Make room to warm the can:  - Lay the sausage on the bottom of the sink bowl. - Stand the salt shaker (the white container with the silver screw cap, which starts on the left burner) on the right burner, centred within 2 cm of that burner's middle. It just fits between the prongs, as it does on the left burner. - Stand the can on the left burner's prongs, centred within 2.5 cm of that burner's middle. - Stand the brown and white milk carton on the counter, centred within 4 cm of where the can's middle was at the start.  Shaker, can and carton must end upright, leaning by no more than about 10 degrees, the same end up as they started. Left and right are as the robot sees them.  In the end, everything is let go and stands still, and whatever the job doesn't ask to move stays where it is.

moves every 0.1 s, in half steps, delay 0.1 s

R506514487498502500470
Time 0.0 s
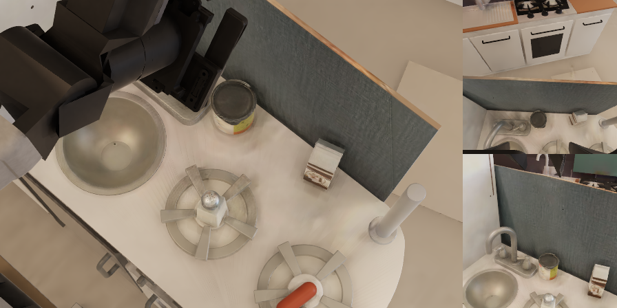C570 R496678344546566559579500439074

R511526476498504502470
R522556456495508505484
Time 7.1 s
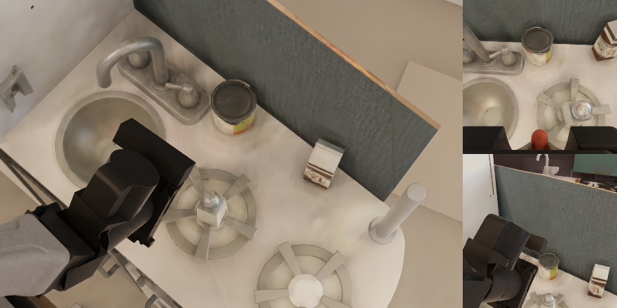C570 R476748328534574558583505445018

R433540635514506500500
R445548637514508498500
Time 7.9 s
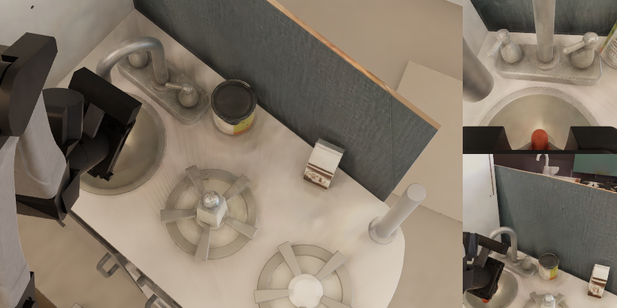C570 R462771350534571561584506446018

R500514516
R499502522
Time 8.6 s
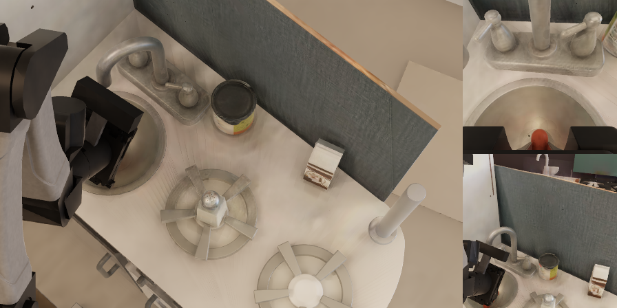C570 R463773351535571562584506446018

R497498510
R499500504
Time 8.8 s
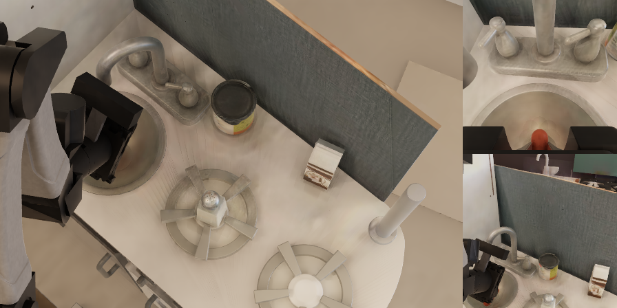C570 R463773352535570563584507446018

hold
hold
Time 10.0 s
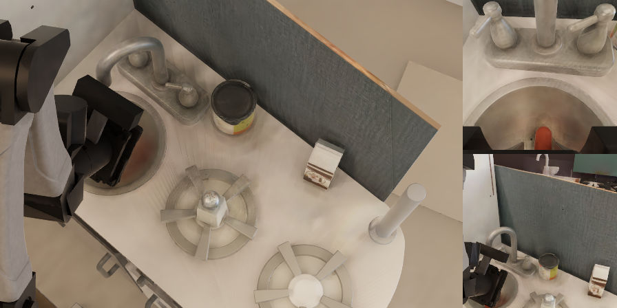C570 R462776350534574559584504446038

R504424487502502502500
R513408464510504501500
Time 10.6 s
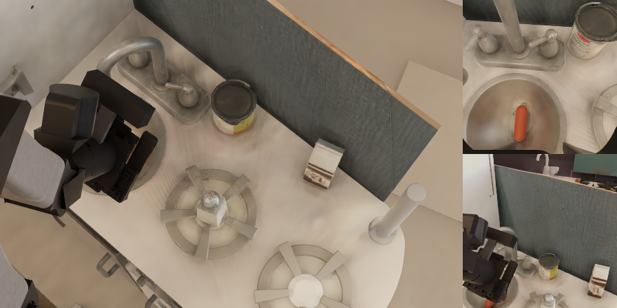C570 R470753337532584544581500441056

R600368467478472515500
R609388458476468516500
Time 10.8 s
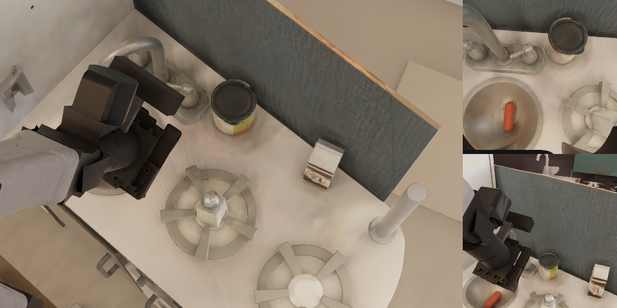C570 R477742332526590535582499442056

R610420454481468511500
R608446454487468508500
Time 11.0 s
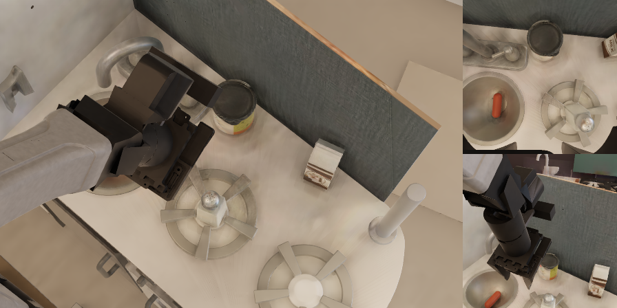C570 R487734328520594528584499445056

R580494468491470505500
R557524486494472503500
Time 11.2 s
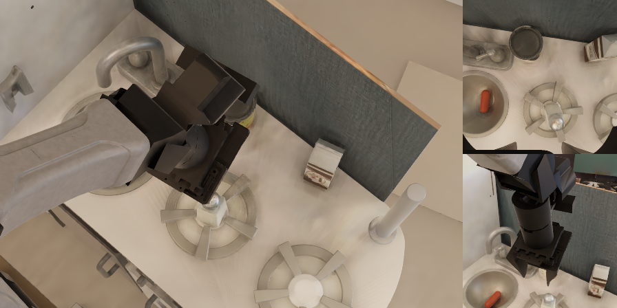C570 R495732323517596524586498449056

R519542491497478505500
R496546486497486508500
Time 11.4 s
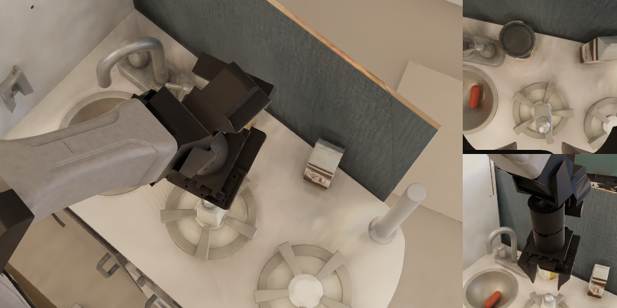C570 R497735323515596523589498454056

R490528487501492506500
R486520484501496508500
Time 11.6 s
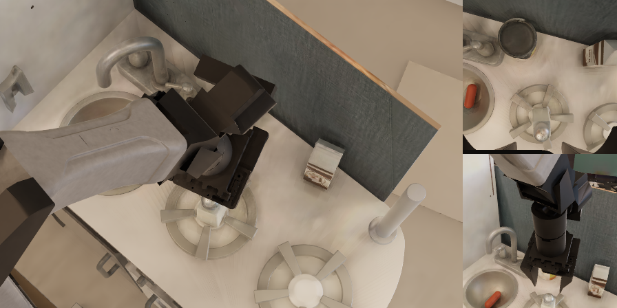C570 R498738323514596523590497457056

R486514484501498508500
R488512486501500506500
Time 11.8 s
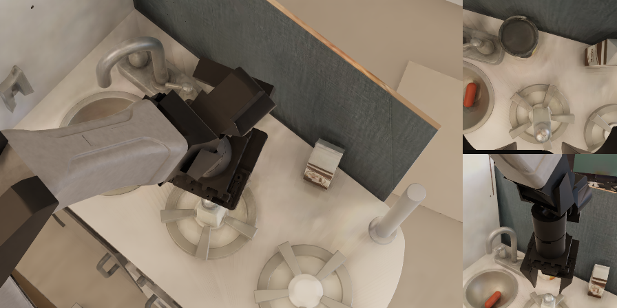C570 R498739323513596523591498458056

R488512486501500506500
R488512486501500506500
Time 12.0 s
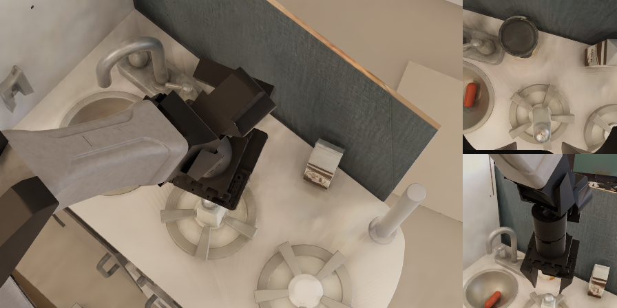C570 R498739323513596523591498458056

R488510488499500506500
R493504495
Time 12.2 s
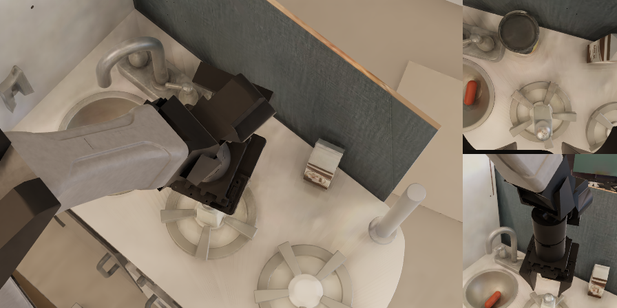C570 R497740322511597523591499458056

R496502499
R497502496
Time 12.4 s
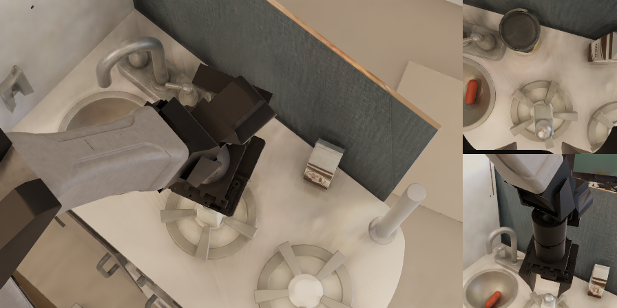C570 R496740322511597524591500458056

R497502496
hold
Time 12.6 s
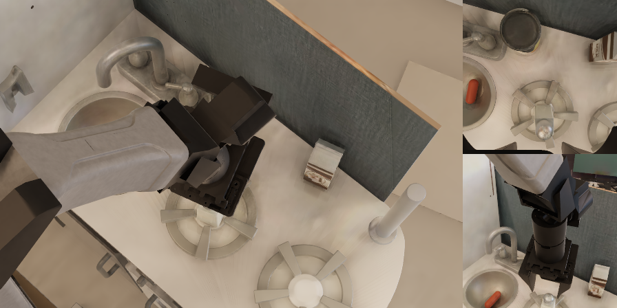C570 R496740322511597523591500458056

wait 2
R500510500
R502522500
R506544501
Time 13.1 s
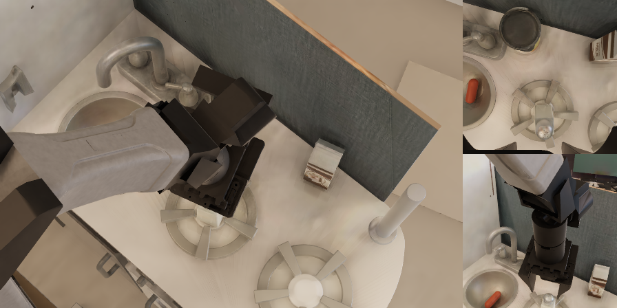C570 R496741322511597523591500458056

R510560503
R510562503498498502500
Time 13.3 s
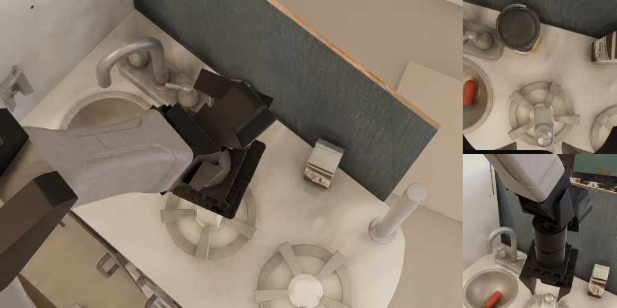C570 R497746322511597524591500458056

R508556501
R509538505
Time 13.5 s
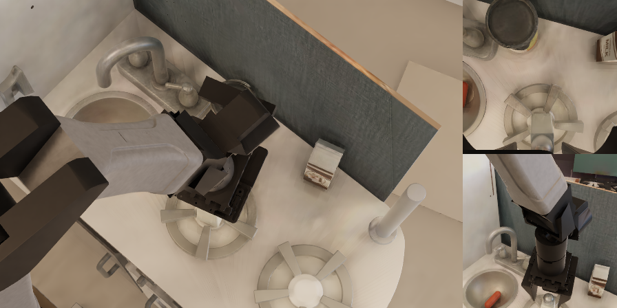C570 R498752322510597522591501458056

R509524505502498498500
R507510505
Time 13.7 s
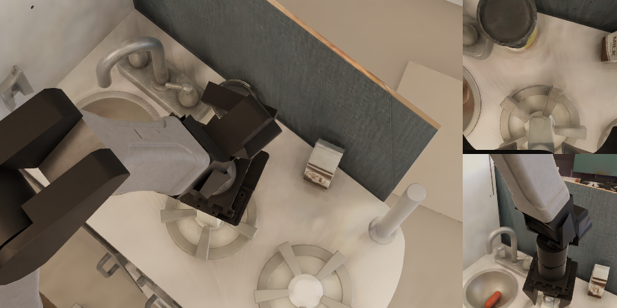C570 R498754322509597522591501458056

R505504503
R505502503
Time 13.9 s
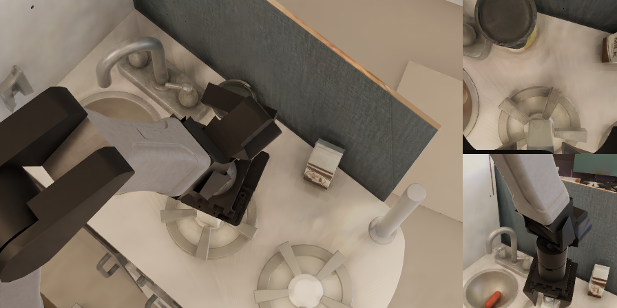C570 R498754322510597523591500459056

R505502503
R505502503
R505500503
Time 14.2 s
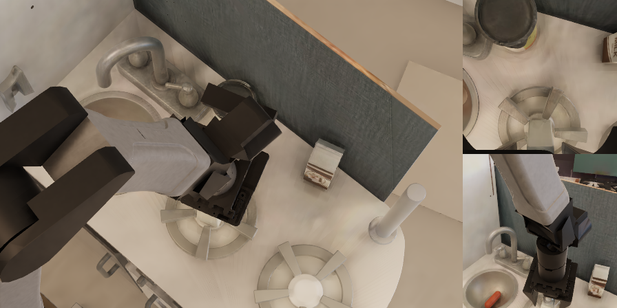C570 R498754322510597523591500459056

R503500504
hold
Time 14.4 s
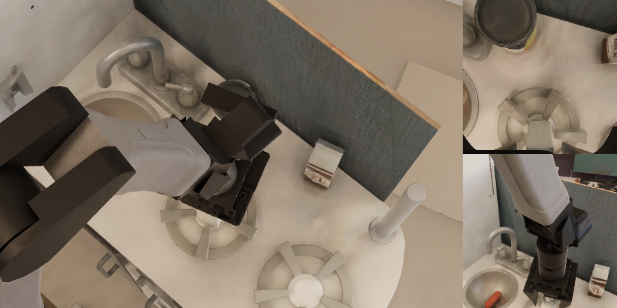C570 R498755322510597523591500459056

R502500502502500500465
R502500502502500500465
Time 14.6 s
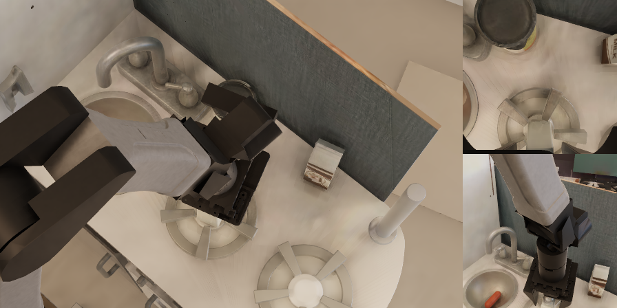C570 R499755322510597523591500459041

R500500500500500500479
R500500500500500500494
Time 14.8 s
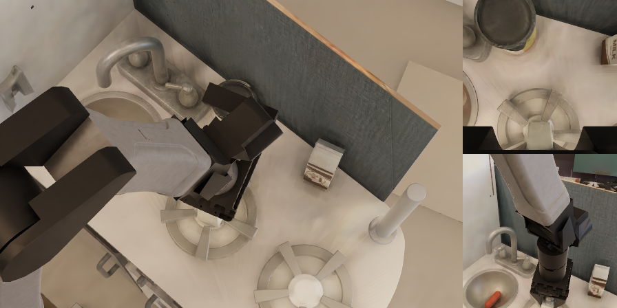C570 R499755323510597524591500459027

R500500500500500500494
R500500500500500500494
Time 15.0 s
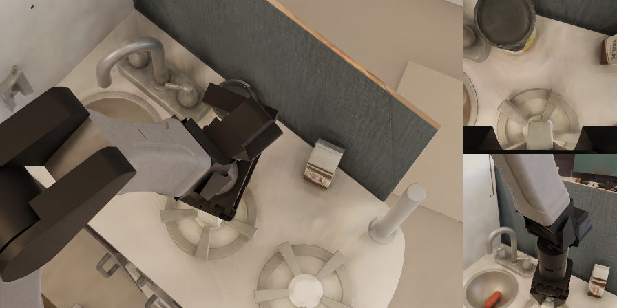C570 R499755323510597524591500459027

R503488504502500498504
R507478505503500495500
R507466505505500493500
R507454505505500493500
R538422500508500489500
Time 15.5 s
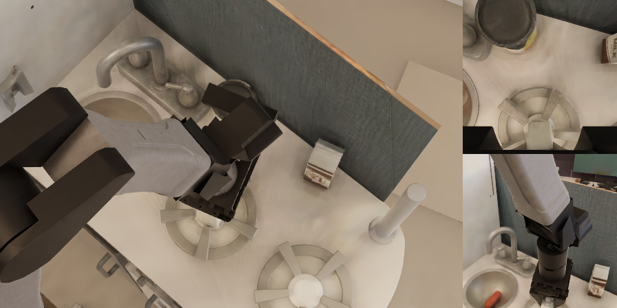C570 R498753322510597523591501459027

R568398496508500487500
R609404468508498487500
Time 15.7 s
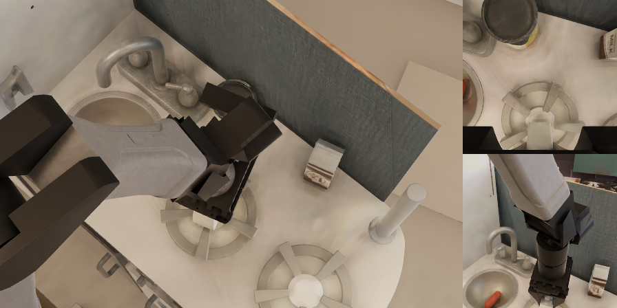C570 R498750320508597522591502458027

R636418448508494485500
R647438424506488485500
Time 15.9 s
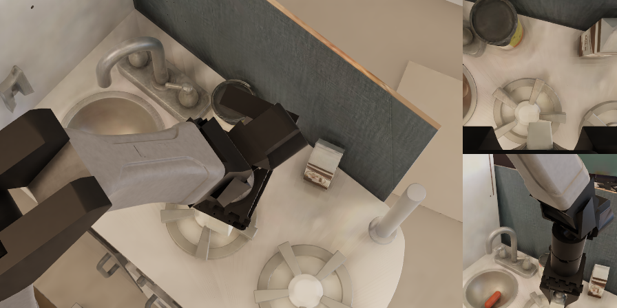C570 R508742314510597523589502455027

R649458416502482486500
R636486423500478486500
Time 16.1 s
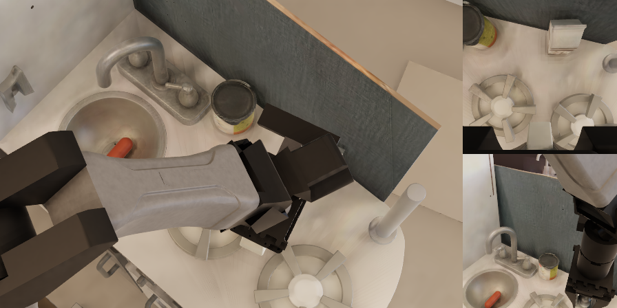C570 R519739306511597523590501455027

R621504430500476488500
R588522455501480490500
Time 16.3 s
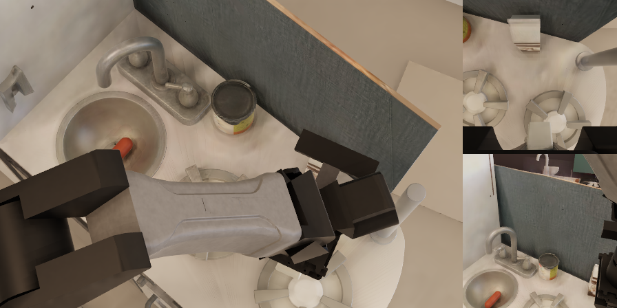C570 R529741299512597523591499458027

R567534476501484490500
R517542491500488498500
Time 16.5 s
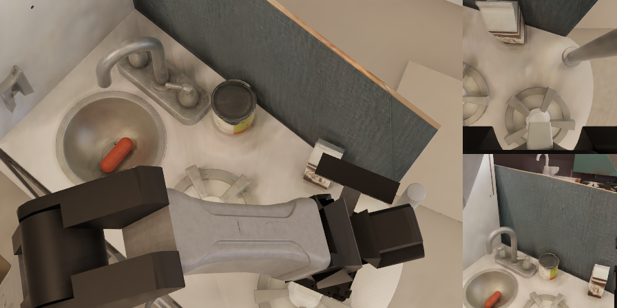C570 R533745295512597523592498461027

R481546497499490506500
R477530497499494506500
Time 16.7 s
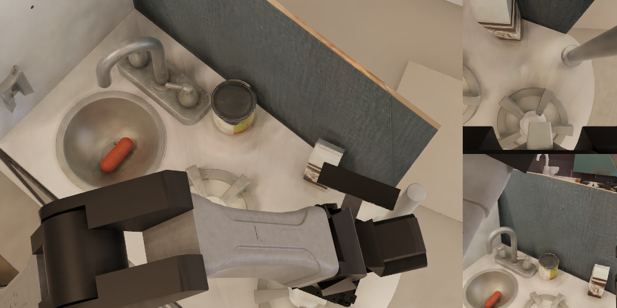C570 R533748295511597524593498463027

R479520497499498506500
R494508501
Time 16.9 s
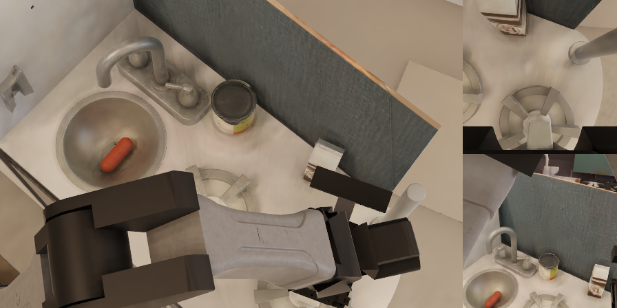C570 R531751294508597523594501465027

R500500502
hold
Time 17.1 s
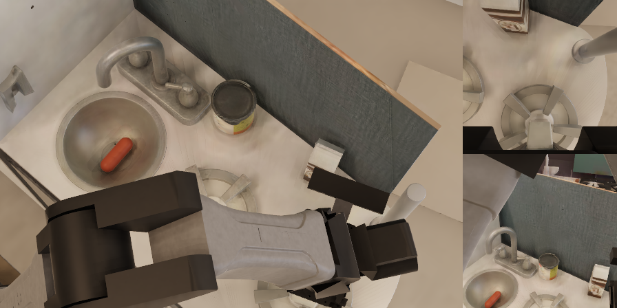C570 R531751294508597523594501465027

R500504502
R500510502
R500514502
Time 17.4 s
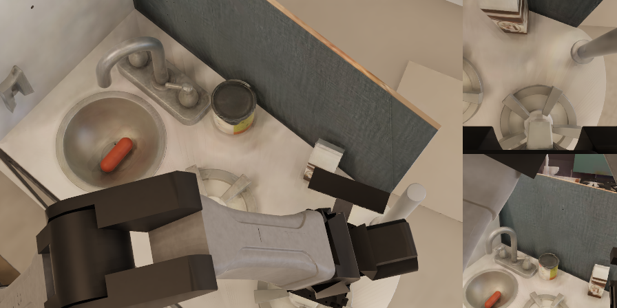C570 R531751294509597523594500465027

R496516501
R496512501
